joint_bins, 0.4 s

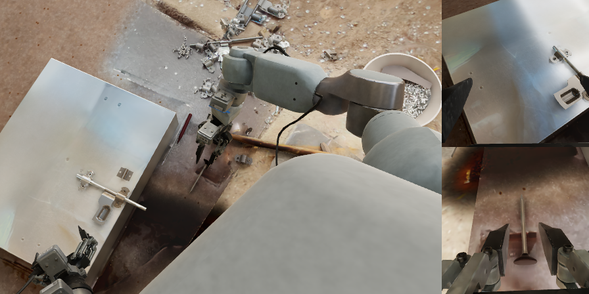R joints -36 57 -16 49 -4 29 -72, 364 -175 65, -20 65 -73, 96 29 -1, 31. L joints 93 -77 -28 -116 -10 30 1, 412 203 231, 80 -12 -59, -14 -99 1, 101. Camera 88 17 1200, 23 -22 -95, -68 -73 0

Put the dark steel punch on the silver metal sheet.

132 144 122 99 119 143 139 75 128 128 128 128 128 128 128 255
